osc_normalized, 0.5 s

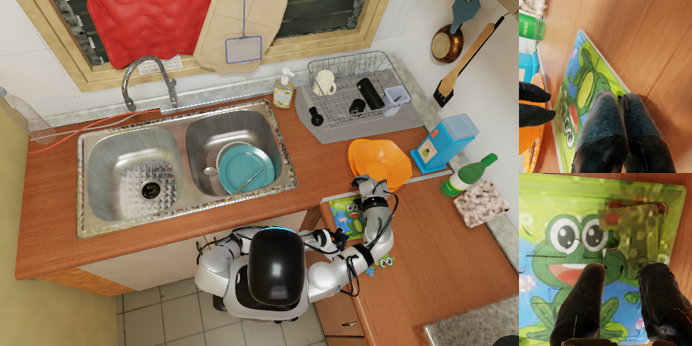R 294 -325 27, 11 -5 -99, 30 -95 8, 23. L 188 -261 13, 22 -88 -43, -47 29 -84, 0. Camera -118 26 1010, 47 2 -88, 7 -100 2

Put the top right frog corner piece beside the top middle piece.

[-0.027, -0.066, -0.007, 0.089, 0.065, 0.165, 0.43, 0.000, 0.000, 0.000, 0.000, 0.000, 0.000, 1.00]
